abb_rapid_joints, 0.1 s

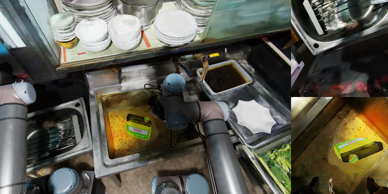R joints 95 -115 116 -97 -84 39, 327 -119 308, 11 11 -99, 54 83 15, 88. L joints 108 -114 107 -111 -98 16, 377 533 431, 49 1 -87, -1 100 0, 87. Camera -88 -48 1087, 55 0 -83, 4 -100 3
T_ROB_R: MoveAbsJ [94.6,-115.3,115.8,-97.1,-83.9,39.0], vmax, fine, tool0;
T_ROB_R: g_MoveTo 87.6;
T_ROB_L: MoveAbsJ [108.4,-114.1,106.7,-110.5,-98.1,16.3], vmax, fine, tool0;
T_ROB_L: g_MoveTo 87.3;

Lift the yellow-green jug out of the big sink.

T_ROB_R: MoveAbsJ [97.4,-111.7,115.0,-98.2,-83.9,57.0], vmax, fine, tool0;
